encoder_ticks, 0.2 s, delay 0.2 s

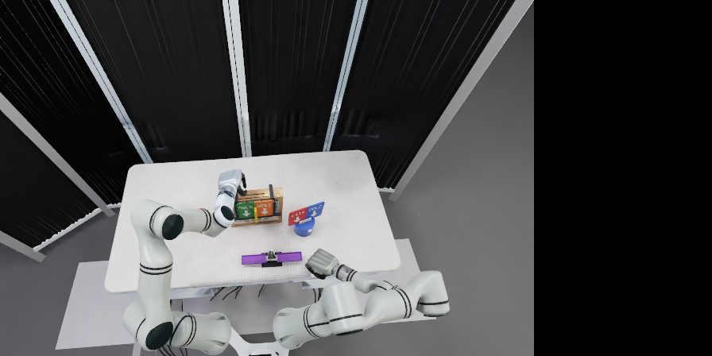R joints 7 -71 13 -92 -130 41 1, 220 -239 -1, -33 34 -88, 70 71 1, 0, tips -12 101 98, -31 107 129, -29 87 77, -41 86 60, -60 81 54. L joints -125 -61 9 -101 -50 44 32, 478 11 258, 2 -64 -77, 100 3 -1, 11, tips 14 97 105, 40 108 134, 36 84 80, 49 85 63, 64 81 53. Camera -121 -46 1233, 55 -2 -83, -6 -100 -1
2129,1244,2197,1001,564,2513,2057,0,-12,101,98,-31,107,129,-29,87,77,-41,86,60,-60,81,54,630,1351,2152,903,1480,2544,2414,11,14,97,105,40,108,134,36,84,80,49,85,63,64,81,53

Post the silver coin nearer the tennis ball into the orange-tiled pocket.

2120,1248,2192,995,561,2509,2049,0,-12,101,98,-30,106,128,-29,87,77,-41,86,60,-60,81,55,630,1351,2152,903,1480,2544,2414,16,14,97,104,40,108,134,36,84,80,49,85,63,64,81,53
